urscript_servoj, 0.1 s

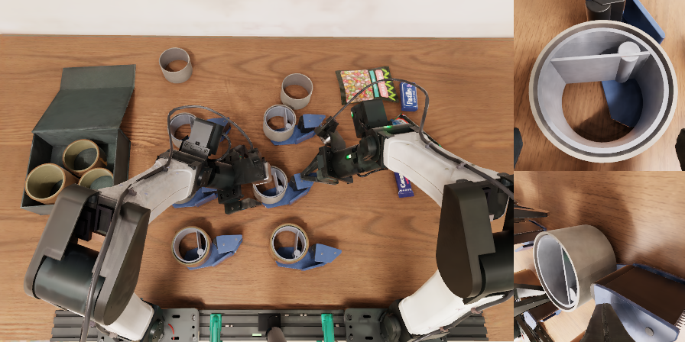R joints 10 108 61 -35 -45 8, 316 -81 69, -1 71 -71, 6 -71 -71, 0. L joints -20 104 51 -16 38 58, 303 37 46, 7 -67 -73, -99 -11 1, 95. Camera 77 38 777, 33 -1 -94, -1 -100 1
servoj([0.1691, 1.8768, 1.0713, -0.6171, -0.7935, 0.1429]) # right
rq_move(255) # right
servoj([-0.3481, 1.8178, 0.8979, -0.2713, 0.6629, 1.0043]) # left
rq_move(3) # left

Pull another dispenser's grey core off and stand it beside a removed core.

servoj([0.1714, 1.9051, 1.0403, -0.6178, -0.7660, 0.1650]) # right
servoj([-0.4339, 1.8559, 0.9580, -0.2332, 0.6083, 0.8959]) # left
rq_move(0) # left
